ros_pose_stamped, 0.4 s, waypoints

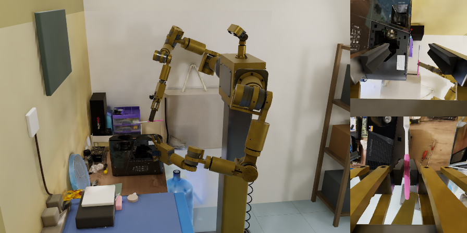R 465 -50 292, 31 24 -92, 14 -97 -20, 11. L 493 185 236, 49 -87 -7, 4 -5 100, 75. Camera 510 1777 972, -10 -93 -34, -99 10 0
right_pose: {position: {x: 0.4648, y: -0.0502, z: 0.2920}, orientation: {x: -0.978, y: -0.054, z: -0.167, w: 0.111}}
right_gripper: {position: 0.0108}
left_pose: {position: {x: 0.4926, y: 0.1854, z: 0.2363}, orientation: {x: 0.706, y: 0.187, z: 0.169, w: 0.662}}
left_gripper: {position: 0.0746}

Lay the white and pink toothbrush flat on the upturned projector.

right_pose: {position: {x: 0.4749, y: 0.0196, z: 0.2835}, orientation: {x: -0.976, y: -0.057, z: -0.175, w: 0.115}}
right_gripper: {position: 0.0038}
left_pose: {position: {x: 0.4926, y: 0.1853, z: 0.2363}, orientation: {x: 0.705, y: 0.187, z: 0.169, w: 0.662}}
left_gripper: {position: 0.0754}
